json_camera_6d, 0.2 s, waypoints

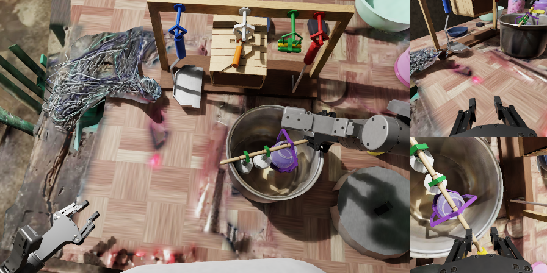R 241 -15 820, -24 -6 97, 18 -98 -2, 29. L -268 172 828, 67 -59 44, 73 64 -24, 30. Camera 967, 0 -35 -94
{"right": {"position": [0.241, -0.015, 0.820], "rotation": [-0.953, -0.170, -0.250, 0.179, -0.984, -0.017], "gripper": 0.029}, "left": {"position": [-0.268, 0.172, 0.828], "rotation": [0.141, -0.484, -0.864, 0.726, 0.643, -0.242], "gripper": 0.030}}

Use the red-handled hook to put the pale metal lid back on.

{"right": {"position": [0.251, -0.055, 0.824], "rotation": [-0.744, -0.499, -0.445, 0.591, -0.802, -0.090], "gripper": 0.030}, "left": {"position": [-0.267, 0.171, 0.827], "rotation": [0.143, -0.486, -0.862, 0.727, 0.643, -0.242], "gripper": 0.030}}
